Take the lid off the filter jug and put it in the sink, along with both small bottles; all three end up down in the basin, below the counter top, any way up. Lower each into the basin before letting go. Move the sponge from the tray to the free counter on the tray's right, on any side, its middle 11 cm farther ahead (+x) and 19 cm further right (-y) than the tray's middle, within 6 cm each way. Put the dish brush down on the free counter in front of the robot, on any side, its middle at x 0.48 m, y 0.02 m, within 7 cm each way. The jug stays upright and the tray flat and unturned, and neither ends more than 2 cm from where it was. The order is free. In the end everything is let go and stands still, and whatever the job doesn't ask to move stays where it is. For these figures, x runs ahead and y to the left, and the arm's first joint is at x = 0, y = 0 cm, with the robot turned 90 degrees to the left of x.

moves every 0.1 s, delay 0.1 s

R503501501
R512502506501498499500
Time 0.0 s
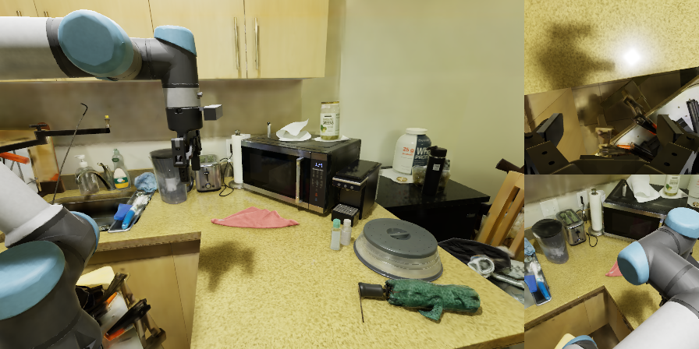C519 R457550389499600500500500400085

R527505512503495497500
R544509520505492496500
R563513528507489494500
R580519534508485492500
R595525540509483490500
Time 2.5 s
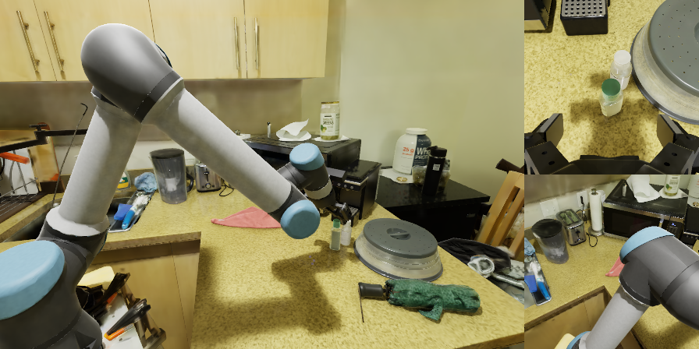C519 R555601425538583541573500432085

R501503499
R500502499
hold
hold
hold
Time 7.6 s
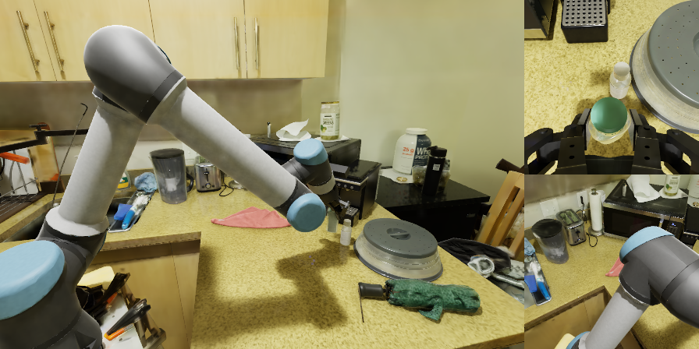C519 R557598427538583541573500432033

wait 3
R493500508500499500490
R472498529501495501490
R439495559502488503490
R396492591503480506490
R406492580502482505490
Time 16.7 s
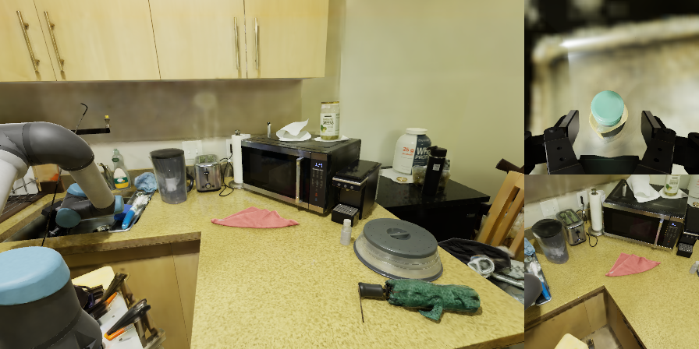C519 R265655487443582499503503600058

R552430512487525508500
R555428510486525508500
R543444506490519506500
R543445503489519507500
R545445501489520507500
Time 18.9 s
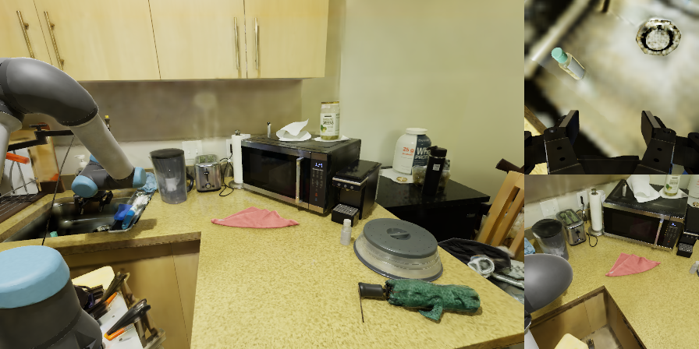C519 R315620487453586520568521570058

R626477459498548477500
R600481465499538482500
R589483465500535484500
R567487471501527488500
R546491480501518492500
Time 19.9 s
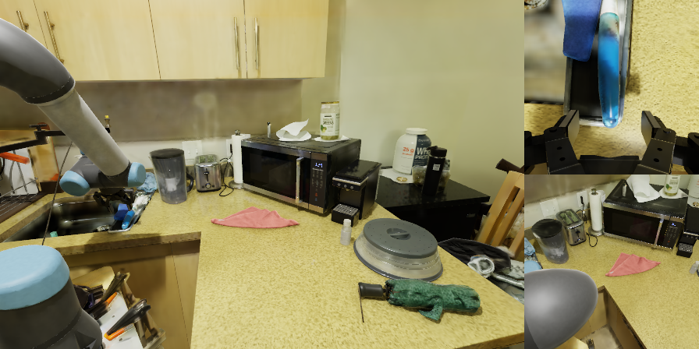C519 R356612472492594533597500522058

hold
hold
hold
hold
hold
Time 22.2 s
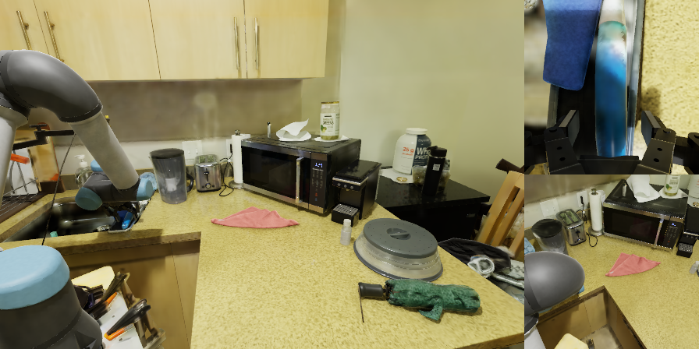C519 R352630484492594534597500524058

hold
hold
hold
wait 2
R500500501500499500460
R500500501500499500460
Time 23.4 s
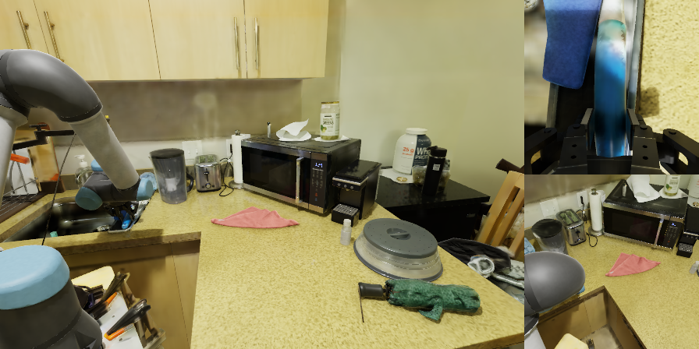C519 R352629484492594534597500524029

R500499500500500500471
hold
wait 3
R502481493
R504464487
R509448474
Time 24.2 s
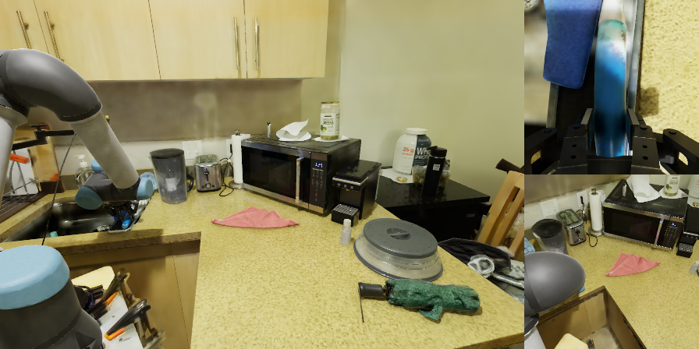C519 R352628484492594533597500524029

R514439463500498500490
R519434453
R522433446500496500490
R524433442499496500490
R519450454499497500490
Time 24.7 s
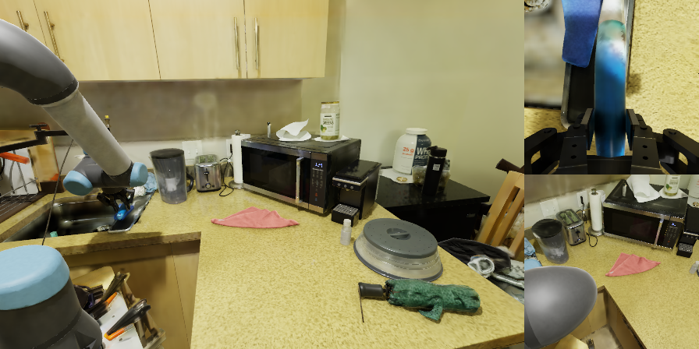C519 R356611473491594533597500526029

R519450453500497500490
R519449452500497500490
R521443447500496500490
R517455458500497500490
R512468470
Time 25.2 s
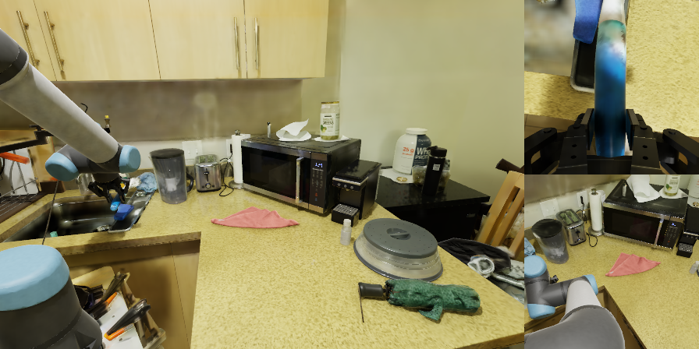C519 R362594458490594533596500529029

R507482482
R503492491
R501496495
R500499497
hold
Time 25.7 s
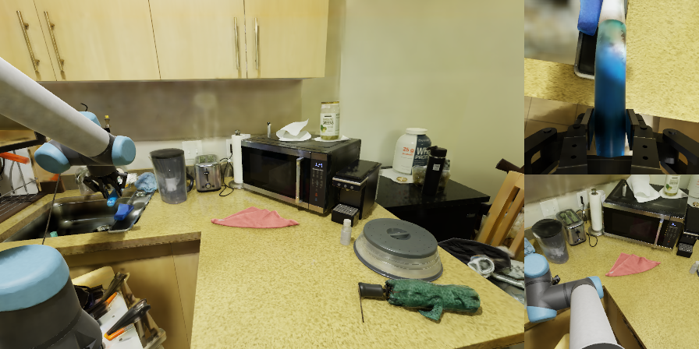C519 R364588452489594533595500531029

hold
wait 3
R504501502
R515504503500502500490
R532508505500505500490
R552513505500509500490
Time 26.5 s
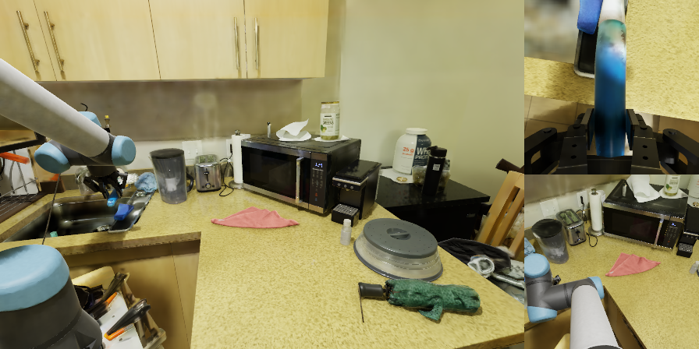C519 R366588452490594533595500530029

R574519504499512500490
R594524501499516500490
R611528495499519500490
R624531486499521500490
R598525486500517500490
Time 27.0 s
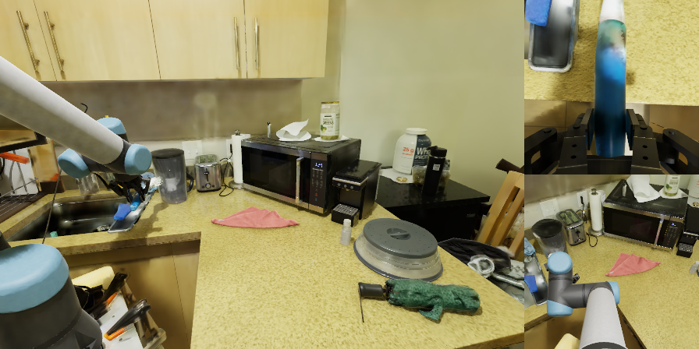C519 R388594452494594533598500517029

R604526477500518500490
R608527466500520500490
R618530454500523500490
R594524460500519500490
R595525451500520500490
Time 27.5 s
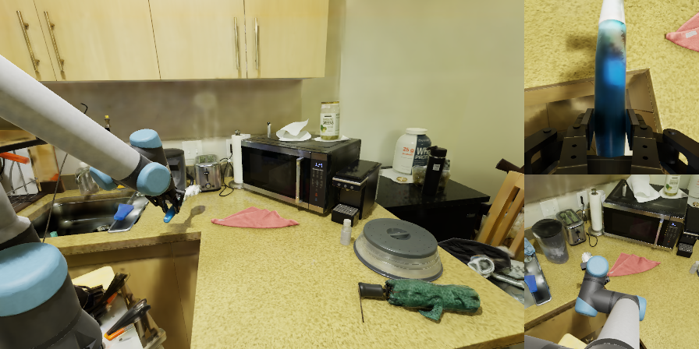C519 R421602444501594533600500497029

R593526442500521500490
R595527431500522499490
R594528423500524499490
R586526419501523499490
R574524420501522500490
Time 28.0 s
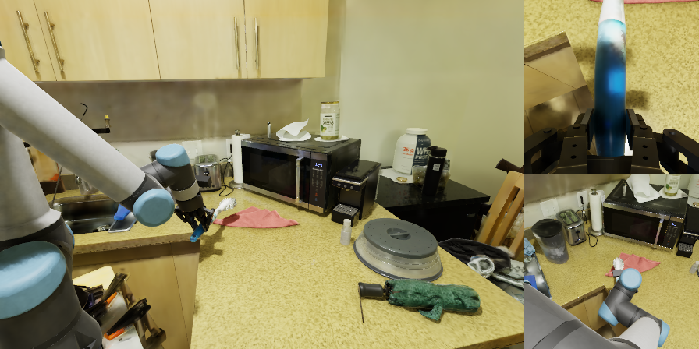C519 R450610426508594532597500475029

R562521424501520500490
R549518433501518500490
R537514445500514500490
R525510459500511500490
R516506474500507500490
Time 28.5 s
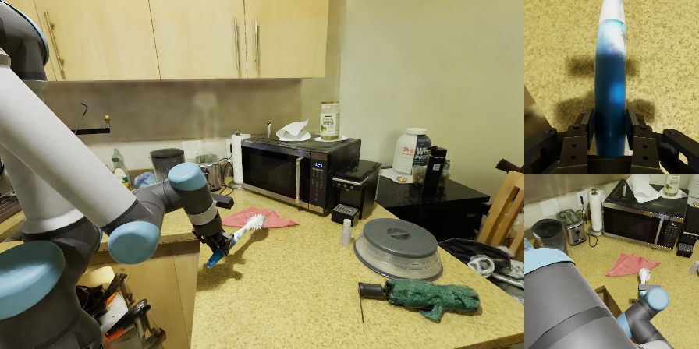C519 R467616404515594531590500456029

R509504485500504500490
R505502492
R502501497
hold
hold
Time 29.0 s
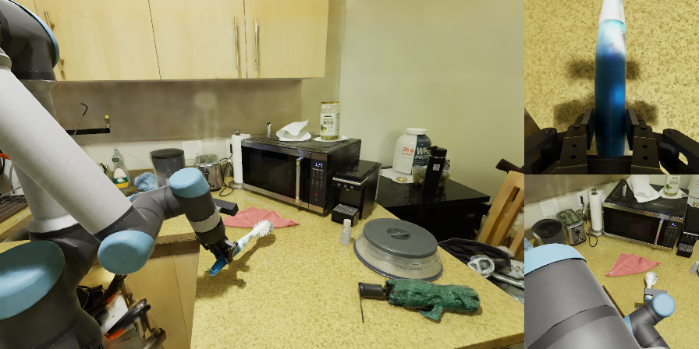C519 R470617399516594530588500452029

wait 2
R501508500
R502525500
R501542500
R500546500
R499537500
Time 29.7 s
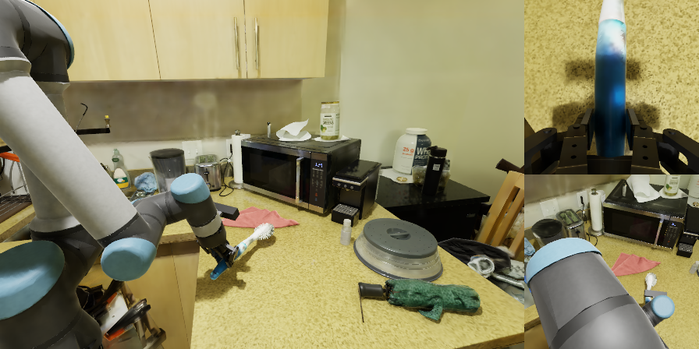C519 R470622399516594530587500452029

R498524500
R498513500
R499506500
R499503500
hold
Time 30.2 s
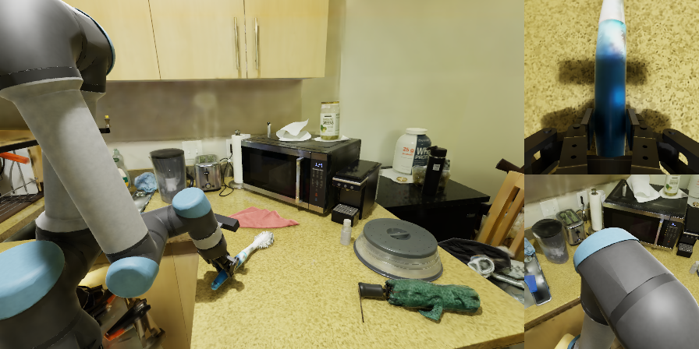C519 R470629399516594530587500452029

hold
hold
R500500500500500500529
R500500500500500500529
R500500500500500500529
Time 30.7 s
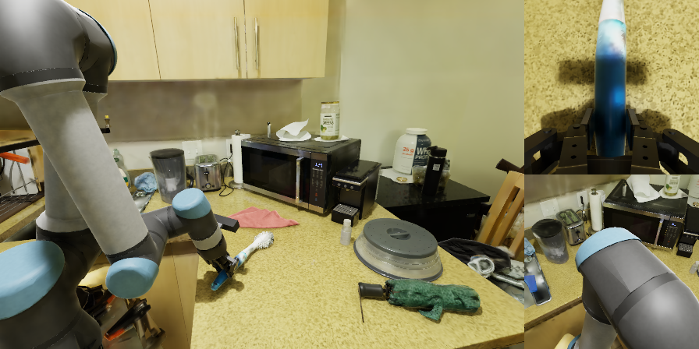C519 R470630399516594530587500452029

R500500500500500500529
R500500500500500500525
R500500500500500500509
hold
hold
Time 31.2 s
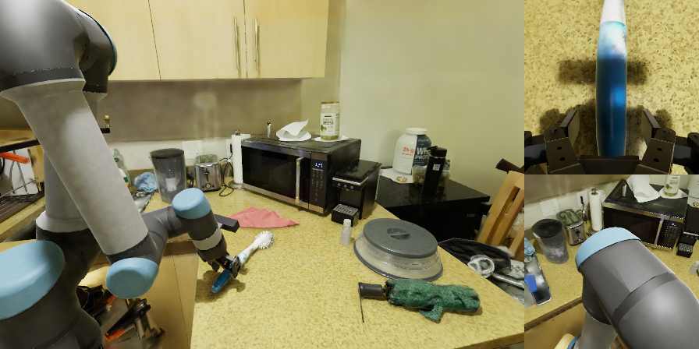C519 R470630399516594530587500452058

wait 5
R503480504
R505460509
R507441513
R509427516
R507440513
R505456509
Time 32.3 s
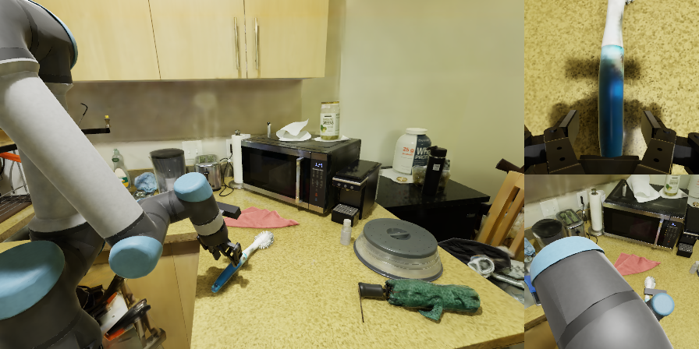C519 R472619402516594530587501452058

R503473505
R502486503
R501493502
R501496501
R501497501
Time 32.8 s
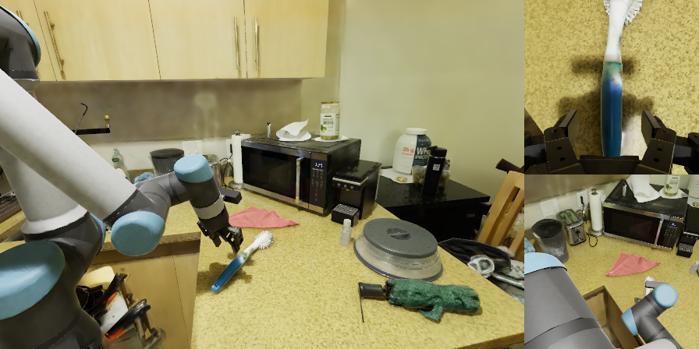C519 R472610403516594530587501452058

hold
hold
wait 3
R503501500
R513499502499504500500
R528495505499508500500
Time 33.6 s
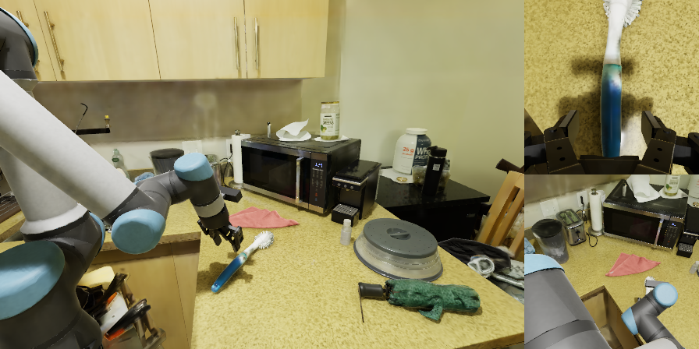C519 R473609403516594530587500451058

R547492508498513500500
R566488513497519499500
R583486518497524499500
R597486524497529498500
R609486531497533497500
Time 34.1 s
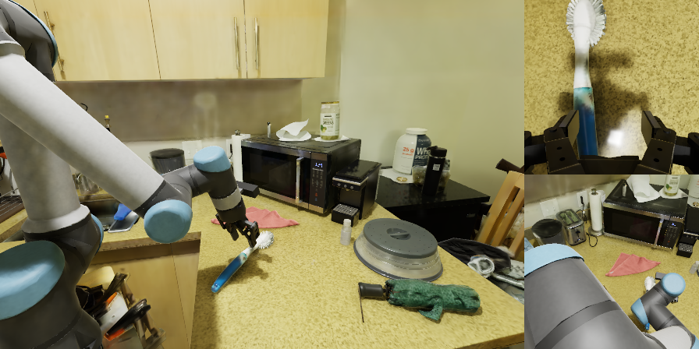C519 R488607406521595525579499439058

R616488537498536496500
R620491543500538495500
R620494548501539493500
R617498551503540492500
R611502554504539491500
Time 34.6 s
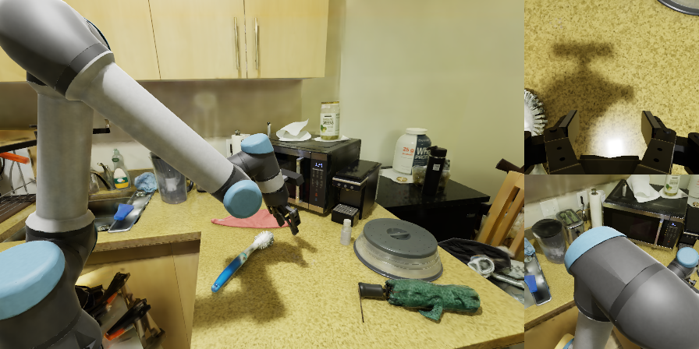C519 R523603416532594513551495414058

R603505554505537491500
R592508553506535490500
R580509550507531491500
R566510544506527491500
R552509536506522493500
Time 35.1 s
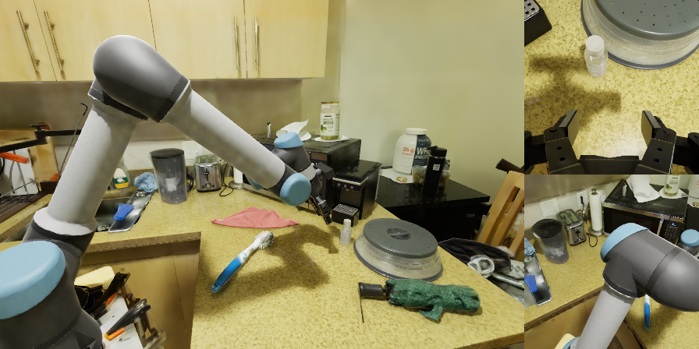C519 R553603431545589503516496401058

R536508527504516495500
R522506517503510497500
R512505510502506498500
R506504505501503499500
R503503502
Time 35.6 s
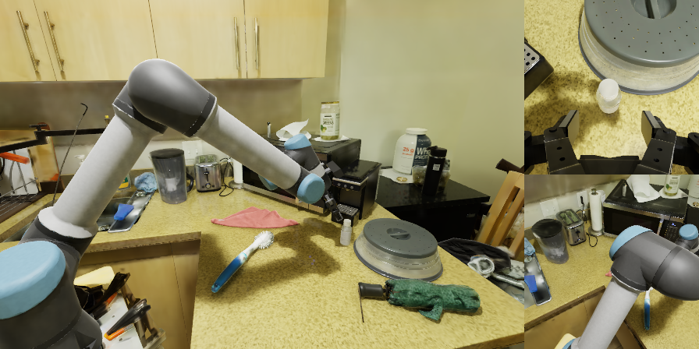C519 R564605439550587500499500400058

R501503501
R501502500
hold
hold
hold
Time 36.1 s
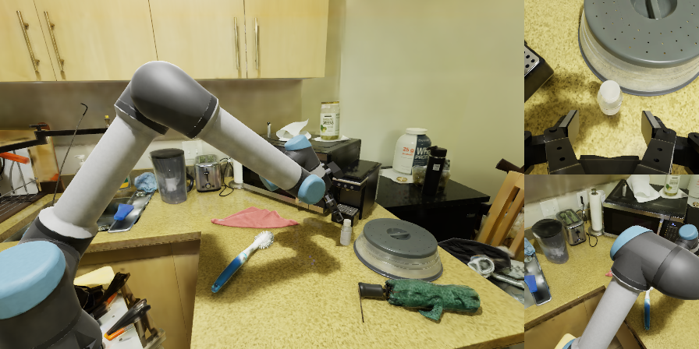C519 R565606439550586499498500400058

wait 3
R512519501
R532556502
R541575502
R536567501
R526549500
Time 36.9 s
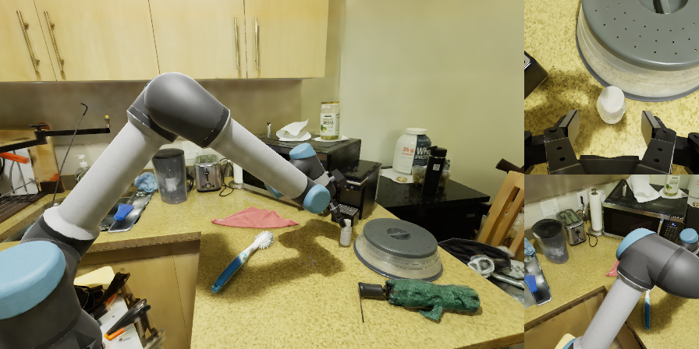C519 R570615440550586499499500400058

R515529499
R508515499
R504507499
R502503499
hold
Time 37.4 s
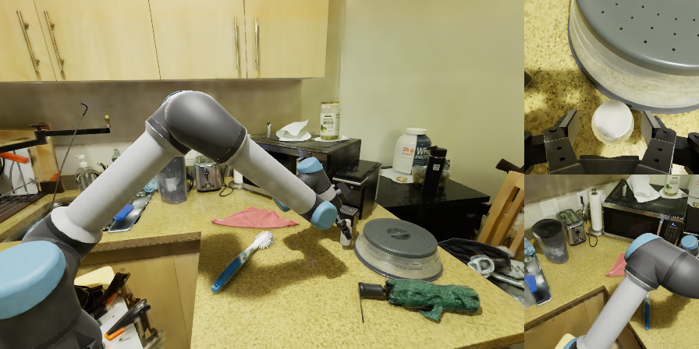C519 R575625440550586499499500400058

hold
hold
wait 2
R499499500500500500460
R499499500500500500460
R499499500500500500460
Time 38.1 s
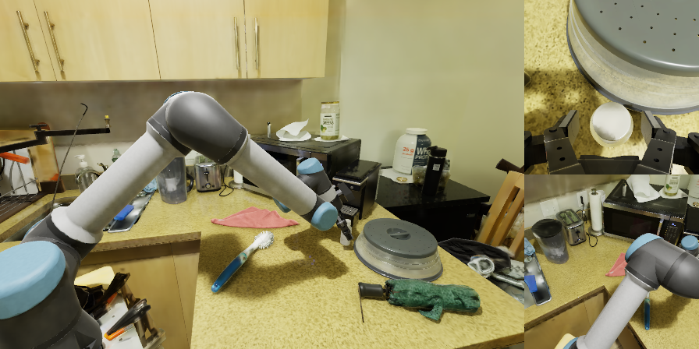C519 R575625440550587499499500400058

hold
R500499500500500500460
R500499500500500500468
R500499500500500500468
R500499500500500500468
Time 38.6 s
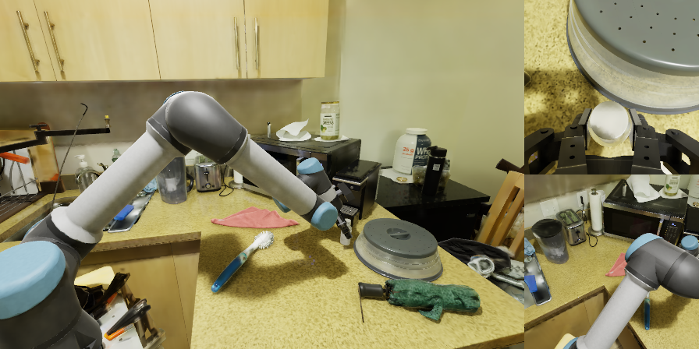C519 R575625440550587499499500400032

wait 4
R499486500
R497471500
R490457500
R483447500
R475442500
R469439501
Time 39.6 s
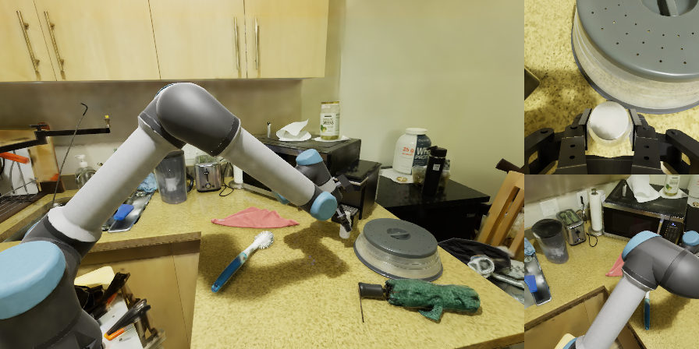C519 R573616439550587499499500400032

R475453501
R481468501
R489482501
R494491501
R497496501
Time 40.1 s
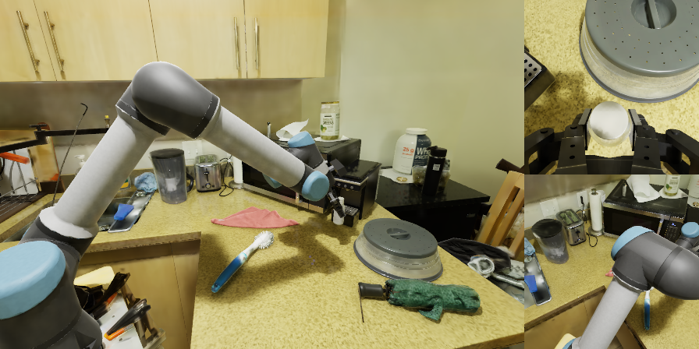C519 R567603440550587499499500400032

R498498501
hold
hold
hold
hold
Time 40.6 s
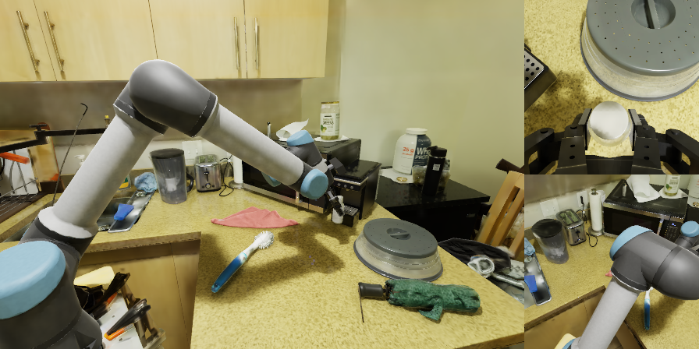C519 R566602440550587499499500400032

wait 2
R492500508500497501490
R467497530500489503490
R427493561501476506490
R375487593502461508490
R387488582502465507490
R412490561502473505490
R377487571503464507490
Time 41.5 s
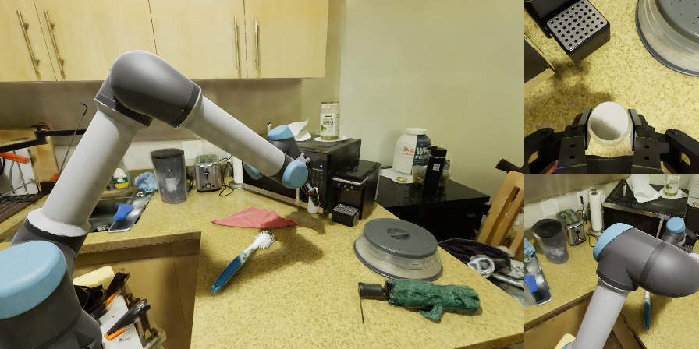C519 R545600458544589512523502403032

R403490553502472506490
R342484571504457508490
R371487555503465506490
R399490540503473505490
R351486543504461507490
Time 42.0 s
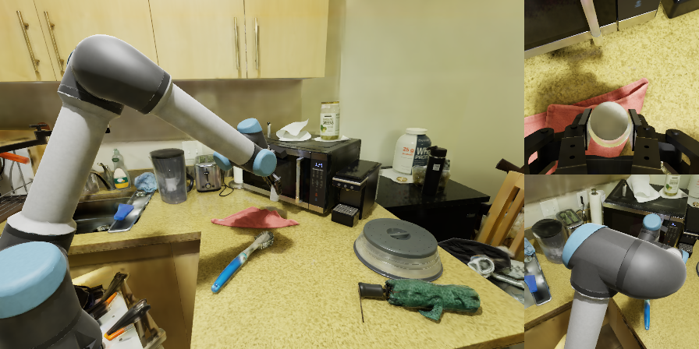C519 R509596477531591528554507416032

R381489532503469505490
R314483533506452508490
R349486523505461506490
R384489515504470505490
R341485504506459506490
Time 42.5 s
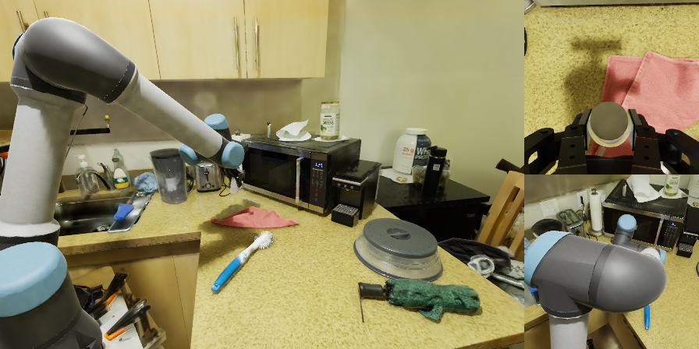C519 R467593489512591540581515443032

R376489500505468505490
R320484486508454507490
R357487485506463506490
R392490486505472505490
R365487470507465506490
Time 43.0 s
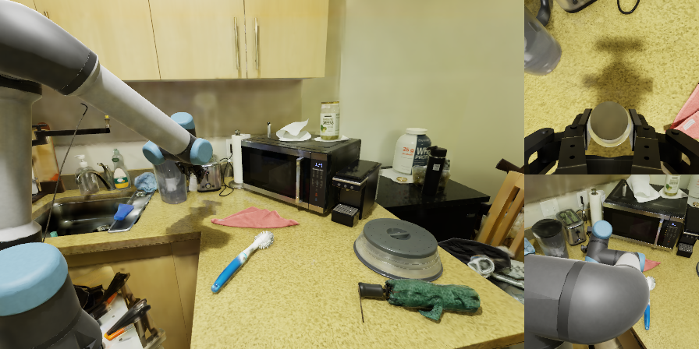C519 R424589489490588546595522478032

R397490474505473505490
R362487456508463507490
R392490463506471506490
R378488450507467507490
R384489445507468507490
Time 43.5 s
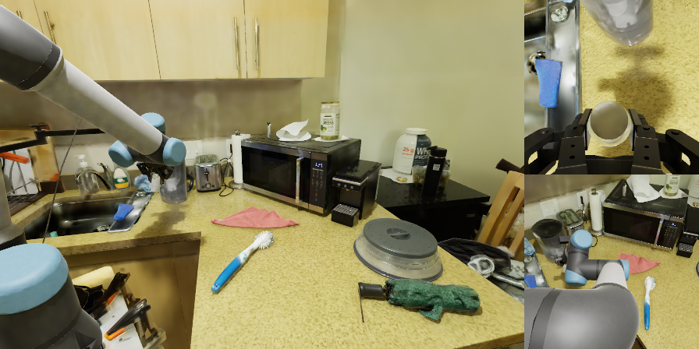C519 R389585481470584545595528511032

R401490449507472506490
R429493462505480504490
R457496475503487503490
R477498486502493502490
R489499493501496501490
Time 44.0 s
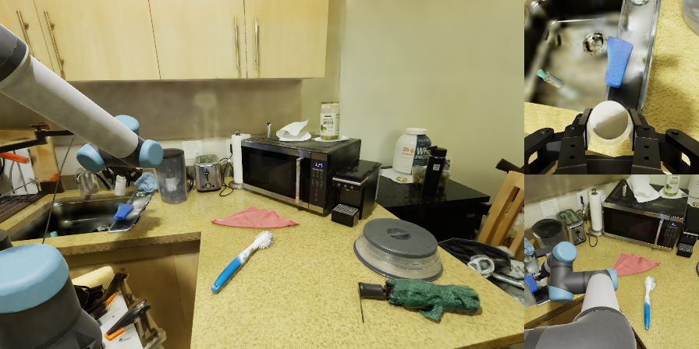C519 R362583469455579540588532536032

R495499497
R498500499
hold
hold
hold
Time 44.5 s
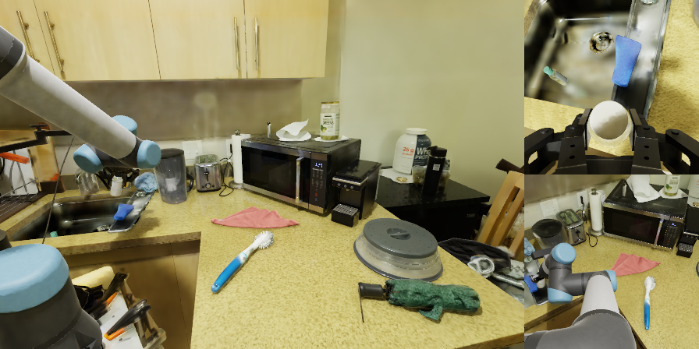C519 R360582467453579540586532539032

hold
R498502503500499499490
R492506510501495498490
R482514522502488496490
R468525535504480494490
R452538548505472492490
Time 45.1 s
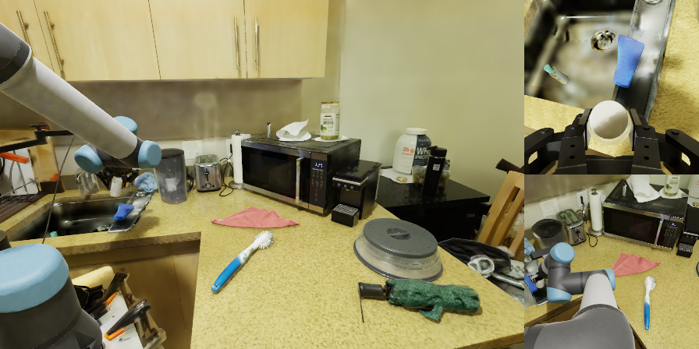C519 R358584469452579538585531543032

R434554557507465491490
R417572561508459490490
R431561547507467492490
R419575544508463492490
R408590538509460492490
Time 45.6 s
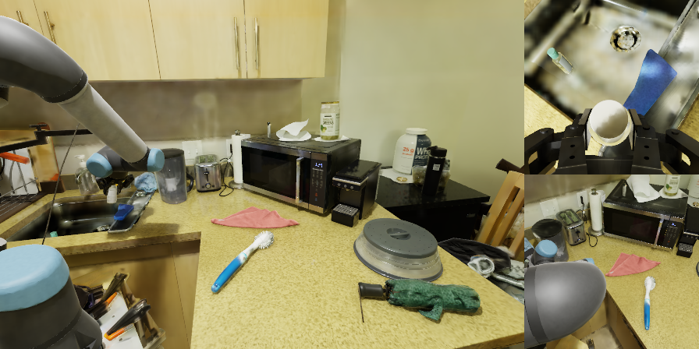C519 R340599485448582526568521571032

R424574528507468493490
R412590522508464493490
R404602513508462493490
R422584508507470495490
R416594500507467495490
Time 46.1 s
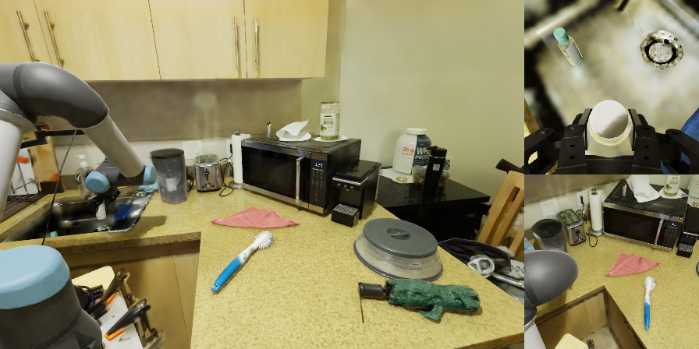C519 R315625493448584512538510592032

R416598492507468496490
R434578492506475497490
R436578487506475497490
R444570485505478498490
R455558486504482498490
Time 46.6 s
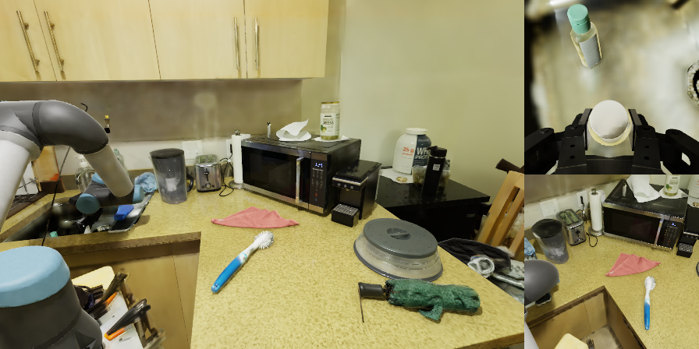C519 R292650492449586502509503600032

R468541490503487499490
R481526494502492499490
R490514497502496500490
R495507499
R498504501
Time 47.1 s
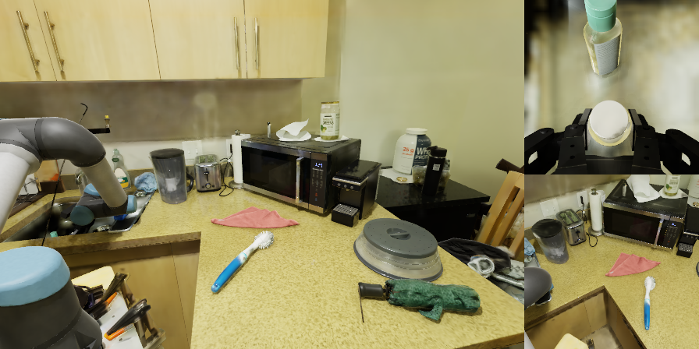C519 R283662489450586497496501600032

R499502501
hold
hold
hold
hold
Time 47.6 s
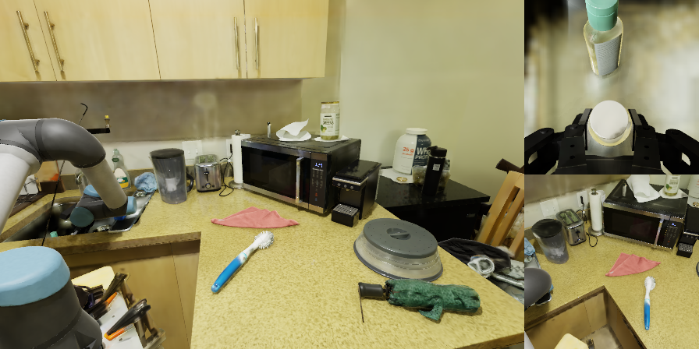C519 R283663489450586498495500600032

hold
R500499500499500499540
R500500500499500499540
R500500500499500500540
R500499500500500500540
